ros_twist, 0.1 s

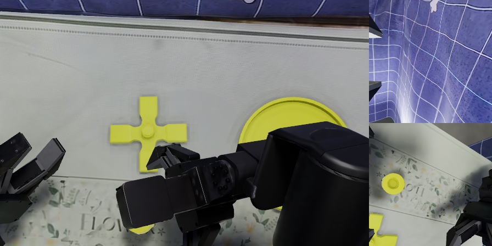R 216 58 145, -11 51 -86, 96 26 3, 107. L 293 215 192, 62 -68 39, -10 43 90, 58. Camera 155 26 840, 25 0 -97, -1 -100 0

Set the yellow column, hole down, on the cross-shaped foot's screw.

right_twist: {linear: {x: 0.001, y: -0.002, z: -0.005}, angular: {x: 0.00, y: 0.00, z: 0.00}}
right_gripper: {position: 0.107}
left_twist: {linear: {x: 0.000, y: 0.000, z: 0.000}, angular: {x: 0.00, y: 0.00, z: 0.00}}
left_gripper: {position: 0.059}
